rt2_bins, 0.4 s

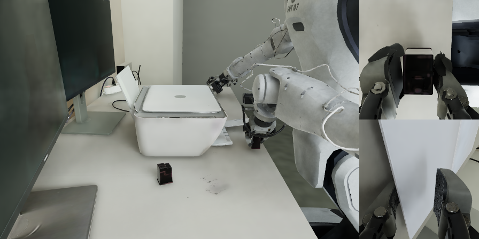R 301 -774 28, 77 -19 -60, 59 -15 80, 35. L 169 -51 40, -2 -55 -83, -100 1 2, 28. Camera 384 705 393, 5 -93 -36, -100 -6 1

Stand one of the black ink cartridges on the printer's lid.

0 121 130 129 137 162 129 179 147 125 193 129 127 141 255
